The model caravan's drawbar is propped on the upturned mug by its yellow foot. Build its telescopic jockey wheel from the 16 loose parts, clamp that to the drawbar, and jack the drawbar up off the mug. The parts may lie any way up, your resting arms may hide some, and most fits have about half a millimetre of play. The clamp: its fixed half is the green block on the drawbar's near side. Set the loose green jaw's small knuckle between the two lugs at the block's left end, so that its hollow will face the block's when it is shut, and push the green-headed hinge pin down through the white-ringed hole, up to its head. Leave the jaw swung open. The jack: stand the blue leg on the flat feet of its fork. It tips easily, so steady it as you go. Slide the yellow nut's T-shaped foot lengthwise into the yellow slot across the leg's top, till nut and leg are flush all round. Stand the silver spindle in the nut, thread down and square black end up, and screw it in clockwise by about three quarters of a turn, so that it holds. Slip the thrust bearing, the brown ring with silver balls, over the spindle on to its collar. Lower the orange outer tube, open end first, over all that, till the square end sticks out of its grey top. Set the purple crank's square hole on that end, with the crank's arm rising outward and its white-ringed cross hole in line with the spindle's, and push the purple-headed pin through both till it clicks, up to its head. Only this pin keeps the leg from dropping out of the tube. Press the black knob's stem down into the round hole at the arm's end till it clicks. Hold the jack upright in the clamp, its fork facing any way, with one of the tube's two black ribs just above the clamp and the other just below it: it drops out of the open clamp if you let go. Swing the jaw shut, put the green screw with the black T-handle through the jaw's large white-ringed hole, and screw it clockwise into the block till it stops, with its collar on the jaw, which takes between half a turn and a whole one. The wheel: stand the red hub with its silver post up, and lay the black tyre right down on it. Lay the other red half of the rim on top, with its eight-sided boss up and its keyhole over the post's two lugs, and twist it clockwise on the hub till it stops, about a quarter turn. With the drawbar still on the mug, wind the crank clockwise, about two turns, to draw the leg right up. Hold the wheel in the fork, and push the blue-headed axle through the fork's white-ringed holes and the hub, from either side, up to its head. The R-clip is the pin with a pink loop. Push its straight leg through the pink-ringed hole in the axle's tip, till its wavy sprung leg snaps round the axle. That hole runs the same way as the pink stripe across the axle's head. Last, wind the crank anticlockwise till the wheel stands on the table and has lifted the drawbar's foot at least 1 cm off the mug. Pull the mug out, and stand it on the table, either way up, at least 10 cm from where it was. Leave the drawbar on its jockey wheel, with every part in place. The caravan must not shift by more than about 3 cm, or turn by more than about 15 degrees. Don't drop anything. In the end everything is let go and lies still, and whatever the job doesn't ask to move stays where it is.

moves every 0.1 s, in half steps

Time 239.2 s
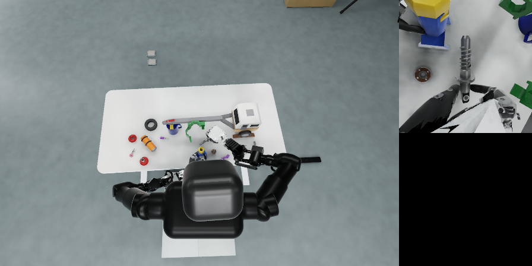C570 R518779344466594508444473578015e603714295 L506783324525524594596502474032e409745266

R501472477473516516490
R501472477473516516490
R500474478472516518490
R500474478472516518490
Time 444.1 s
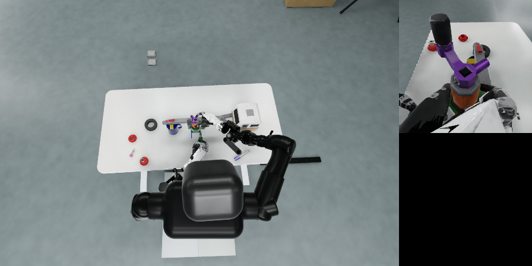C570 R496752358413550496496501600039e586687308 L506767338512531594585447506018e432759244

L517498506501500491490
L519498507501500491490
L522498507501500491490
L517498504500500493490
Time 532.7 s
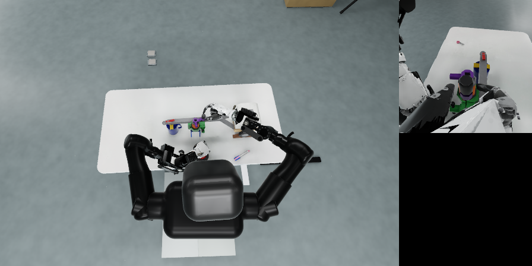C570 R509733359415550482479500598033e598681299 L508784323502600501585498552038e433696312

L496506495498524503490
L493504496499528502490
L493504496499528502490
L492506497498528503490
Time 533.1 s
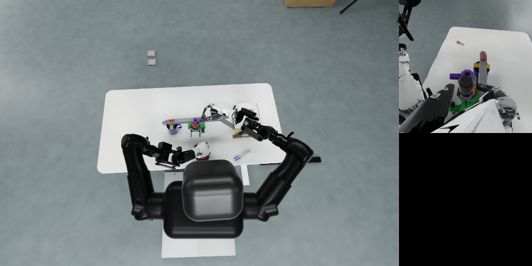C570 R509733359415550482479500598033e598681299 L508784322502600500594498534038e432693312

L493506500499528502490
L491506499499528502490
L491506499498528503490
L491504499498528503490
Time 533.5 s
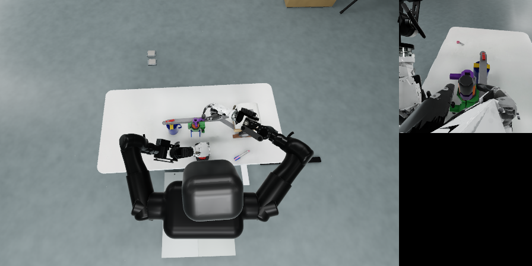C570 R509733359415550482479500598033e598681299 L508785321502600499599498513038e431690311

L491506499501528503490
L495502504502526501490
L498498506500524500490
L498498506500522500490
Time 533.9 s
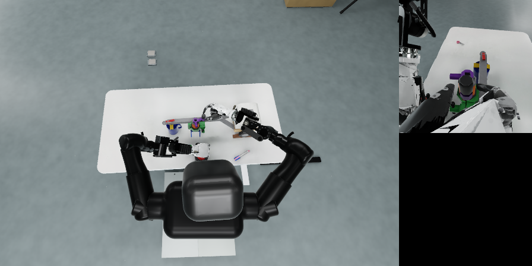C570 R509733359415550482479500598033e598681299 L507785321501600498600499496038e432689311

L500500504502522501490
L499500502502524501490
L499500502500524500490
L499500502500524500490
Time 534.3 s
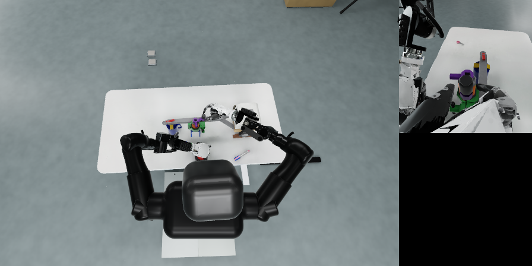C570 R509733359415550482479500598033e598681299 L507785321501600498597499478038e433689311

L499502502502524501490
L499502502502514501490
hold
hold
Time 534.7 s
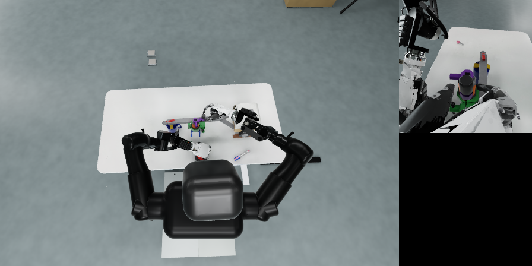C570 R509733359415550482479500598033e598681299 L507785321501600499595499470038e434689312

hold
L500504500
L500506500
L500508500
L500510500
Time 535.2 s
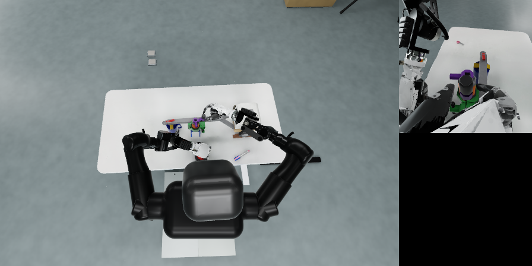C570 R509733359415550482479500598033e598681299 L506786321500600499595500469038e435690312

L500508500499500502490
L502506501500500504490
L500506500496500502490
L498504499495500497490
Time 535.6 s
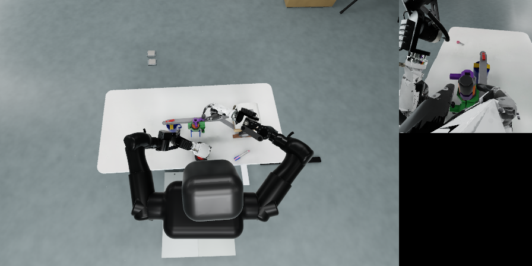C570 R509733359415550482479500598033e598681299 L507787321499600498595500469038e436691312

L499504497498498492490
L499504497503498492490
L499506497506500499490
L501504498507500504490
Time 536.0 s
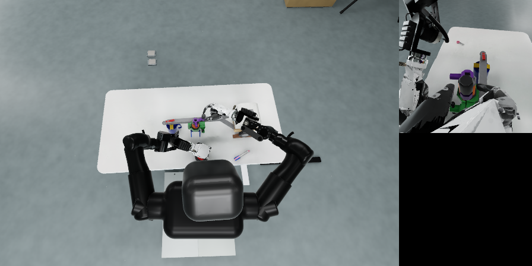C570 R509733359415550482479500598033e598681299 L507788321502600499595498469038e434692312

L502504501503500507490
L501502503497500508490
L499502502496500502490
L500500500499500494490
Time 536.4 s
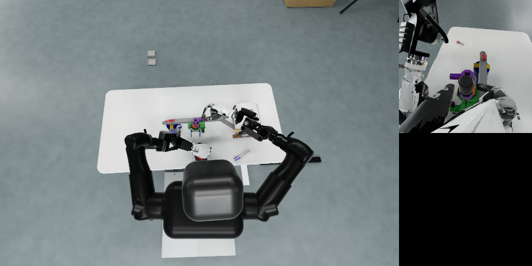C570 R509733359415550482479500598033e598681299 L507789321498600500595501469038e436691312

hold
hold
hold
hold
L500502500500500504490
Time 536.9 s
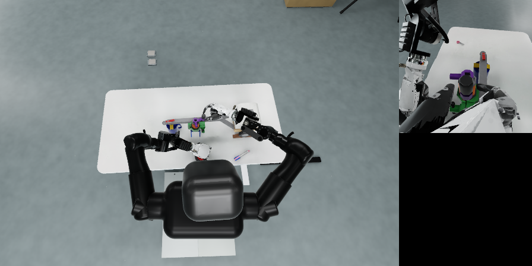C570 R509733359415550482479500598033e598681299 L506789321500600499595500469038e436692312

L501502503498500506490
L502502501497500501490
L500502500495500497490
L499504497497500493490
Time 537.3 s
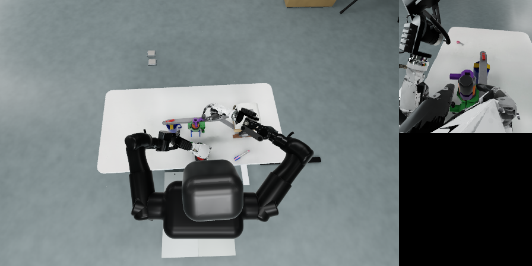C570 R509733359415550482479500598033e598681299 L506789321499600497595500469038e436692313

L499504497503498492490
L501504498507498497490
L501504498508500503490
L502502501503500507490
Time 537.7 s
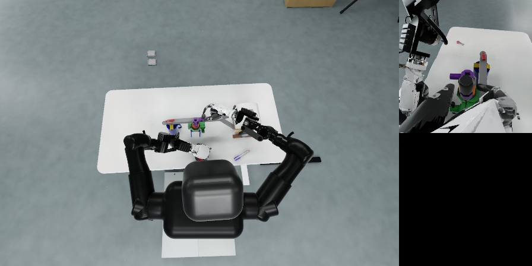C570 R509733359415550482479500598033e598681299 L507790321502600501595499470038e435693312

L500504504496500510490
L498504503497500505490
L497502501499500497490
L496502500
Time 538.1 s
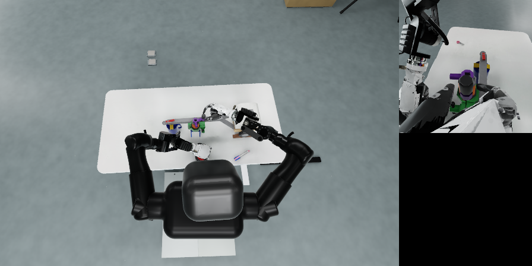C570 R509733359415550482479500598033e598681299 L507790321500600499595499469038e436693313

L496502500
hold
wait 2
L500502500499500502524
L500500500500500500524
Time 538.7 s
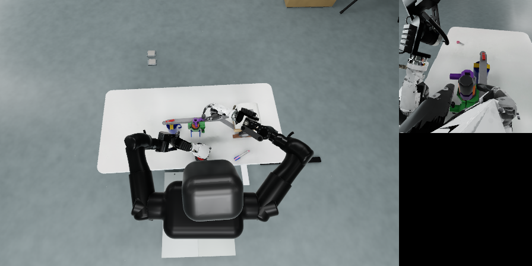C570 R509733359415550482479500598033e598681299 L507790321501600499595499470044e436693313

L500500500500500500520
L503500499500500500505
hold
hold
L500480500
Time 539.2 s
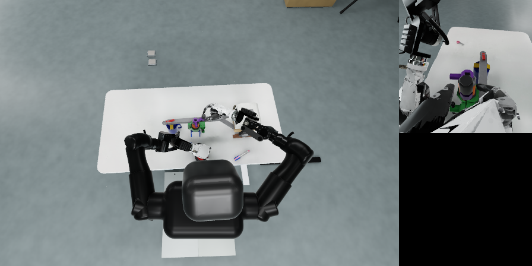C570 R509733359415550482479500598033e598681299 L506790321500600499595499470052e435692312

L500460500
L499456502498496499500
L497462498494492498500
L495476497485482498505
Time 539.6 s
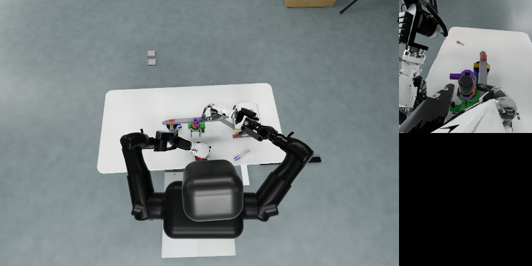C570 R509733359415550482479500598033e598681299 L506783320501600494597497475053e433688311

L498488499479474496505
L497496498477472495506
L495496497475470494505
L495496497474470496505
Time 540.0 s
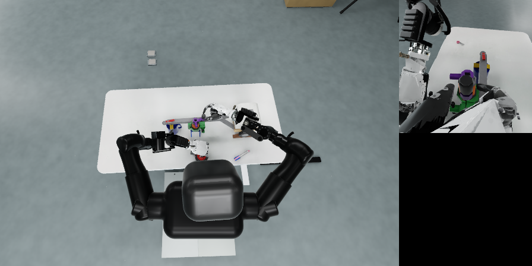C570 R509733359415550482479500598033e598681299 L506781319507597478600492496056e429690310

L496498495476472497500
L496500495476472497505
L496498495474470496505
L495498497475472494505
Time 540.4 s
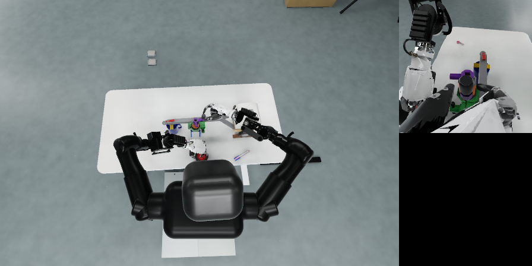C570 R509733359415550482479500598033e598681299 L505781318516592463598490518059e425692309

L493498496475472494500
L493500496474472496505
L493498496474472496505
L495498497474472496505
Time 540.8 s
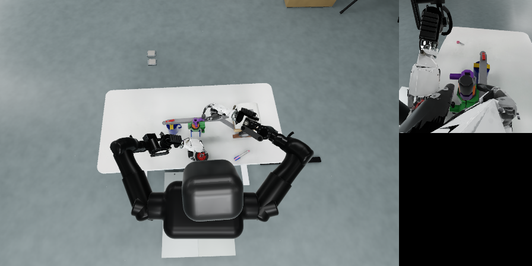C570 R509733359415550482479500598033e598681299 L504781317528583451592492539062e421695307

L494498498474472496500
L494498498474472496505
L492498497474472496500
L492496497474472496505
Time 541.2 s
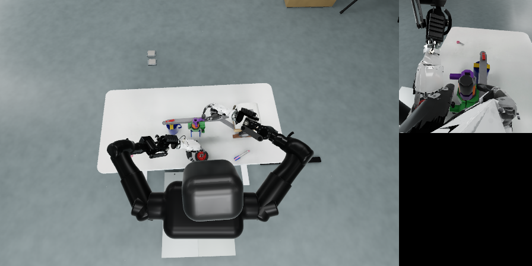C570 R509733359415550482479500598033e598681299 L503780317541572443582499557065e417698305

L492496497474472496500
L492496497474472496505
L491498499473472497500
R506496502 L493496500472474496505
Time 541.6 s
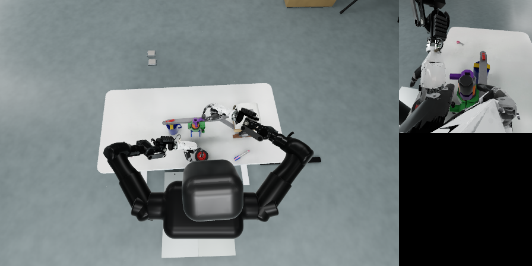C570 R509733359415550482479500598033e598681299 L501780317552561441571508570067e414699303

R513492501 L493496500473474494500
R518488505 L490496501474474496505
R517488506 L488496500473474494500
R518490505 L491496499473474494505
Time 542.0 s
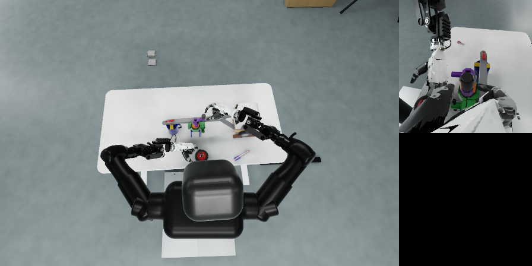C570 R512732359415550482479501598033e599680298 L499779317567545441555523580070e410701300

R518492502502498501500 L491496499472474496500
R520496498501496498500 L491496499472474496505
R519500496502496497500 L488496500473474494500
R519502493502496497500 L488496500473476494505
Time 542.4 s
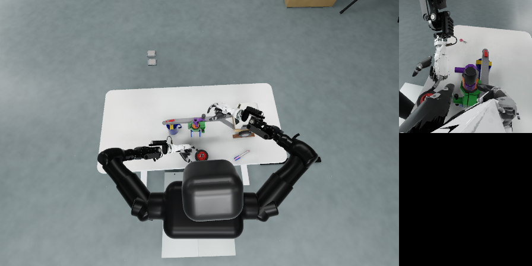C570 R515731359416551480477500597033e601680297 L498778317578532446543536583073e407703298

R519500493502494497500 L488496500472476496500
R516506486502492497500 L489496498472476496500
R514508485505492496500 L490496496471476493500
R511514479503490495505 L490496496471476493505
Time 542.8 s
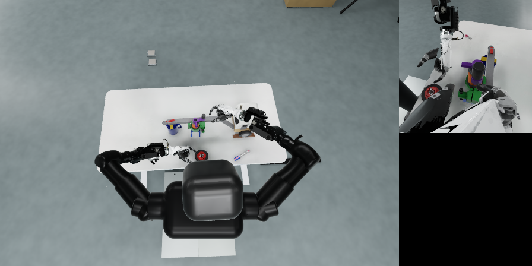C570 R518733356420554476470498595033e602679295 L495777316588517456529554579075e404704295

R511516476503488495505 L490498496470476495505
R511518476503488495505 L492496495470476495506
R508518477503488495500 L493496493470478495505
R503518476503488495500 L494498491470478495505
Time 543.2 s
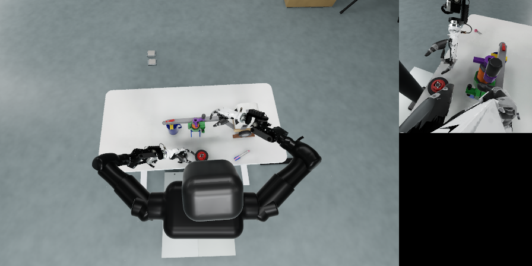C570 R520736352424558471463497593035e603679294 L494777315594507468519568571078e402704292

R501516477503488495500 L495498492470478495500
R500510486502492497500 L496498495483488496500
R499510490501494498505 L498500496486490496500
R499512487502492497505 L499498494482486495500
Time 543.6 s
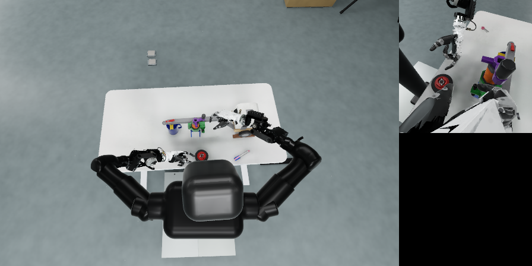C570 R520738348428561467456496590036e603680294 L493777314598499480514579560079e400705291

R497512486500492496500 L500500493481486497500
R496506491 L499500497491492499500
R498506492501496498500 L498498499492494497505
R499506490501494498500 L498498499488492497505
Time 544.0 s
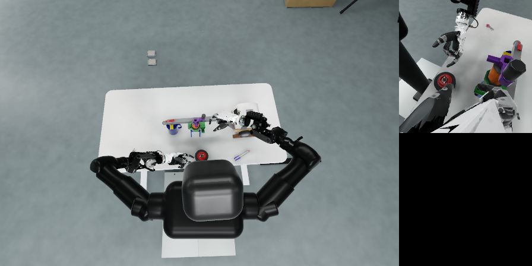C570 R520740347430562465453496588037e603680295 L493777313599496485512584554081e399705290

R498508489501494498500 L499500497485490498500
R496510491501494498500 L500498496486490496500
R495508492 L499498497489494498500
R498504496
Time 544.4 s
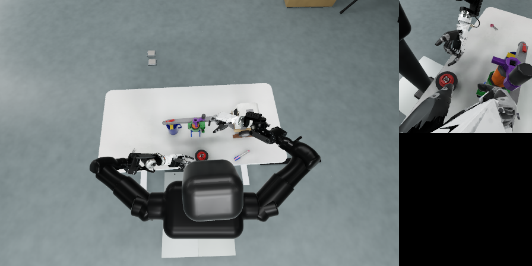C570 R520741345432563463450496586037e603680295 L493778312599493492510588546082e399706289

hold
hold
hold
hold
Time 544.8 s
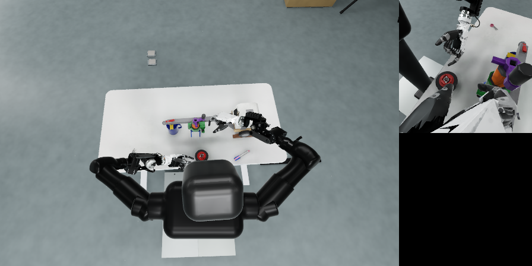C570 R520741345432563463450496586037e603680295 L492777312599493492510589545082e399706289

R496508491502492497505 L499500497488490497500
R493514481503488495505 L501500491475482494500
R491516480505486496505 L499506487468480494506
R491516480505486496500 L500506488468480494506
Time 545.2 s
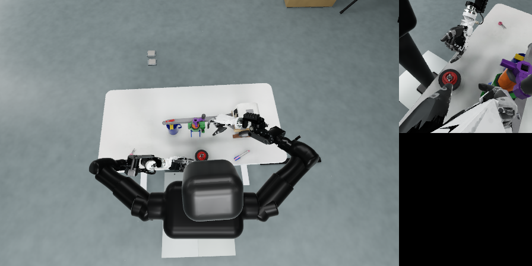C570 R519744342437566460443495582039e602680296 L493777311599488506509595530085e398707288

R490518479502488497500 L504506490469480492505
R489516481502488497500 L505508492469482492500
R489518481503486495505 L508510491468482491500
R489516481505486496505 L512508493468482491500
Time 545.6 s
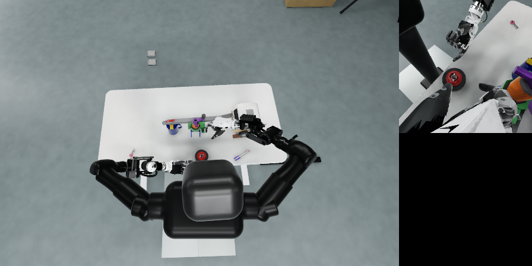C570 R517748338443569456435495576040e600681298 L493779310596486523512599510087e398709287

R490516482504486498505 L510510495468482491505
R489518481504486498500 L509510496469482490505
R489518484505488496505 L509510496469482490505
R487518482503488495500 L509510496469482492500
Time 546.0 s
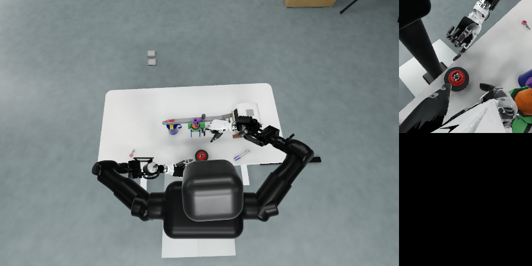C570 R515751335449572453428495569043e598682300 L495780310591486539519598489090e399712286

R489518481502486497500 L511510498469482492500
R489518481504486498500 L512510496468482491500
R489518484504488498505 L509510496469482490500
R489518484504486498505 L507510497469484490500
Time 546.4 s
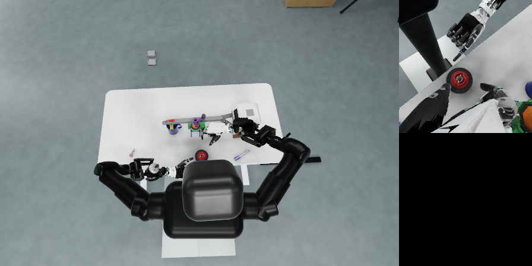C570 R513755331456575450422495562044e596683302 L497782310584491554529591471091e399715286

R489518484504486498505 L507508497467484488500
R490518486505488496500 L508506498469482490500
R488518485505486496500 L506508499469482490500
R488518485504486498500 L507508497467484488500
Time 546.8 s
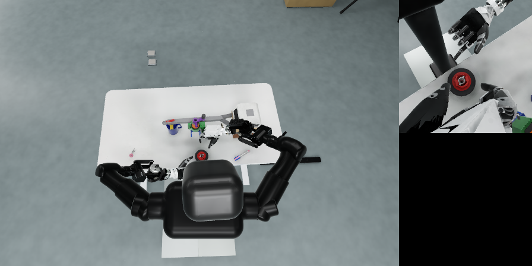C570 R512759328463577449416495554045e593684304 L498783310575498566541580455091e399718285

R490520486504486498500 L504508498467484488500
R491522487502486497500 L504508498469484490500
R491520487502488497500e490520508 L504508498468484491500
R490520489504488498500e492520509 L504508498467484488500
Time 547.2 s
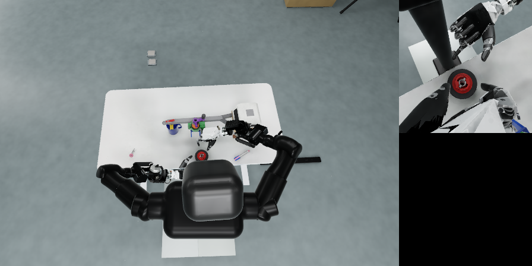C570 R510763326470580448411496545046e590687306 L498784310567509574553564444091e399720284

R493524488504488498505 L504508498468484487500
R492522490504486498505 L502510497469484490500
R493522493504486498500 L504510498469484490500
R493522496505486496500 L505508496468484487500
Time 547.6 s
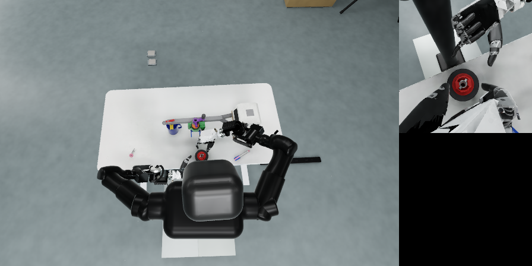C570 R509767325477582447407496536047e587689308 L499785310559521578565545439091e400723282

R494522494505486496500 L503508495468484487500
R493522496504486498500 L502510497467484488500
R497524501504488498500 L501510498467484488500
R498526506504488498500 L504508498468484487500
